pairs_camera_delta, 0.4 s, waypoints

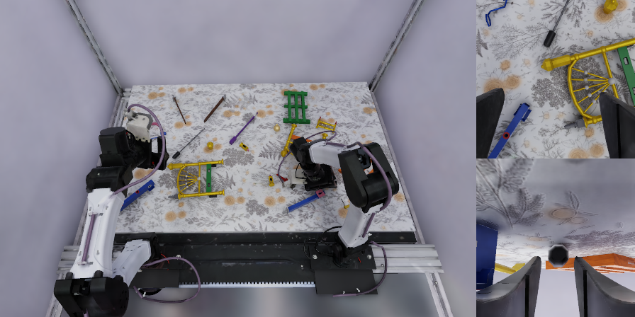R 345 88 1022, 46 44 77, -1 -86 50, 31. L -266 -20 870, 20 -41 89, 97 19 -14, 85. Camera 949, -2 -51 -86

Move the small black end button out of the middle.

R: position x=-14 y=-12 z=-21 rotation rx=-0.1 ry=-0.3 rz=-0.1 grip=+1 | L: position x=+0 y=+0 z=+0
